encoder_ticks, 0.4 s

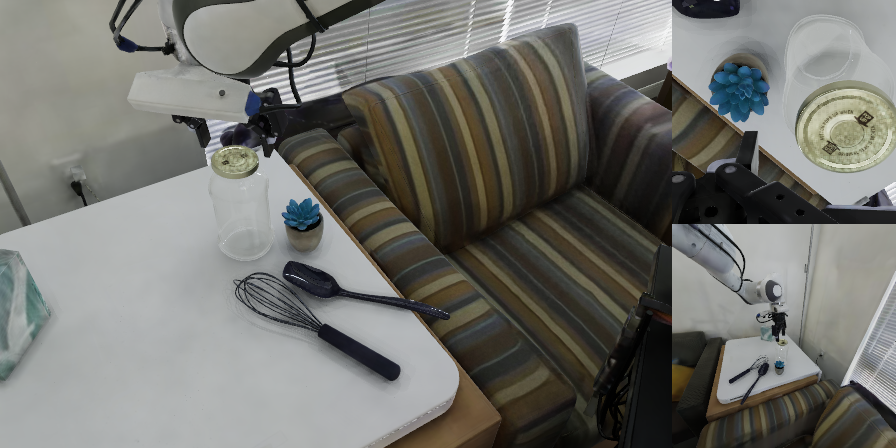R joints -8 54 11 -65 -21 118 86, 770 -43 197, 1 -16 -99, 98 21 -2, 88. Camera 352 489 683, 33 -65 -69, -89 -45 0
1962,2667,2176,1307,1805,3390,3026,88

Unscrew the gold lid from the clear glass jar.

1968,2722,2167,1349,1796,3421,3024,88
